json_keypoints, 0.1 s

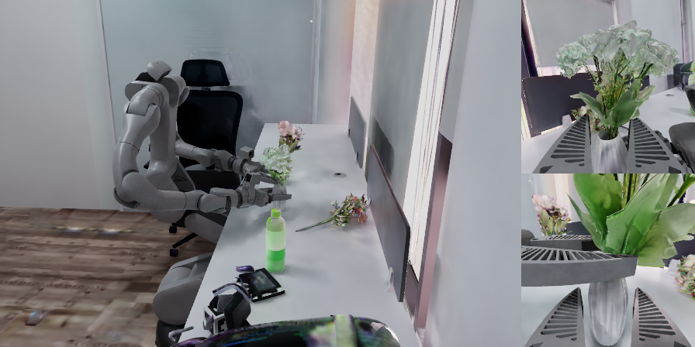R 474 20 70, 64 74 -20, 76 -65 1, 89. L 475 9 145, 84 -54 -2, -54 -83 -14, 68. Camera 590 -1761 809, -10 93 -34, 99 11 0
{"right": {"points": [398.2, -69.7, 94.9, 433.0, 54.9, 69.9, 516.0, -15.7, 70.9]}, "left": {"points": [373.7, 73.6, 146.9, 450.9, -28.0, 138.7, 498.3, 45.1, 151.0]}}

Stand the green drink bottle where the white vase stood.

{"right": {"points": [398.2, -69.7, 94.9, 432.7, 55.2, 69.8, 516.3, -16.0, 70.9]}, "left": {"points": [373.7, 73.9, 146.6, 449.7, -29.3, 138.3, 499.2, 46.8, 151.2]}}
